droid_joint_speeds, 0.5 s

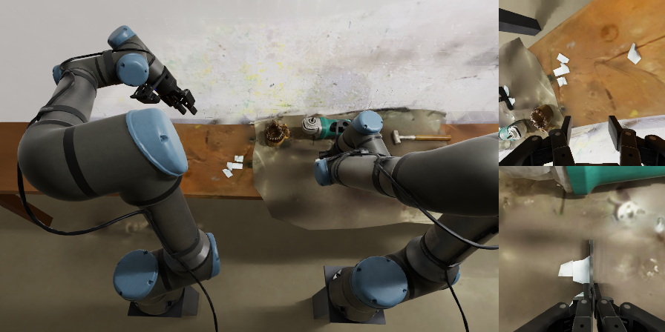R joints -73 -100 -135 -25 95 17, 455 -273 21, 17 12 -98, 2 -99 -12, 6. L joints -70 -100 -97 -84 66 -135, 550 247 204, -6 -42 -90, 38 83 -41, 51. Camera -134 1 953, 52 3 -85, 3 -100 -1

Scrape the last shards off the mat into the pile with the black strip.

[0.14, 0.00, 0.00, 0.01, -0.03, 0.14, 0.94, 0.00, 0.00, 0.00, 0.00, 0.00, 0.00, 0.42]
